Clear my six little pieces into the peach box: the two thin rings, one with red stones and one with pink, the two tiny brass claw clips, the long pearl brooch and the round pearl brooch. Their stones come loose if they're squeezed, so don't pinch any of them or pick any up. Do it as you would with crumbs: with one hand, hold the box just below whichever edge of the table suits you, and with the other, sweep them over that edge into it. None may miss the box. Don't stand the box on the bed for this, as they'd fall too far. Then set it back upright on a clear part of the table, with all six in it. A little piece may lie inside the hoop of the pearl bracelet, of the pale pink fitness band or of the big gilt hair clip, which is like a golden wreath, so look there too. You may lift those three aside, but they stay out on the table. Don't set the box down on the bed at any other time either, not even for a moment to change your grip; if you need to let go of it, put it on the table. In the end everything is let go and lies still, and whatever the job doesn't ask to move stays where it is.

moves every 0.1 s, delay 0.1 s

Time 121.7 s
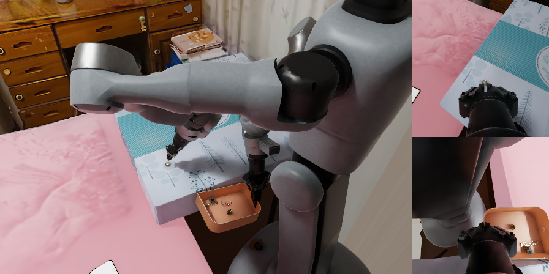C545 R539745409503589455410483459002e587645512 L466720442463590523554501584009e452588372

L483518509e501503518
L489515505e501500518
L495509501
L498505499
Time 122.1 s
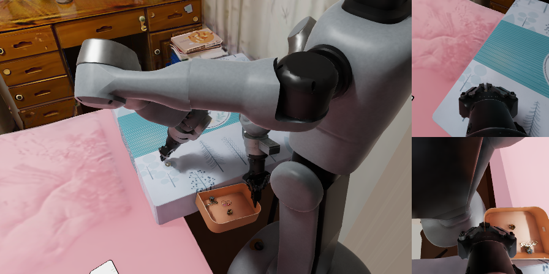C545 R539745409503589455410483459002e587645512 L460726446463590523554501584009e452589377

L505503495
L509502493e501495509
L515501490e501494511
L517499489500500500500
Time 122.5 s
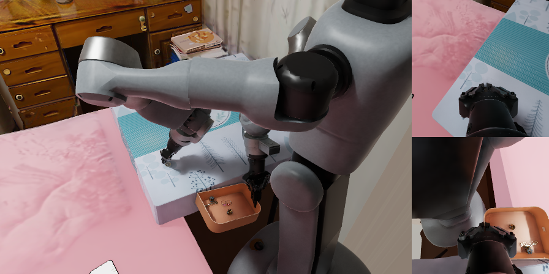C545 R539745409503589455410483459002e587645512 L462727444462590523553501585009e452589379

L523499485500498500500
L527500484500496500500
L534502481
L534501482
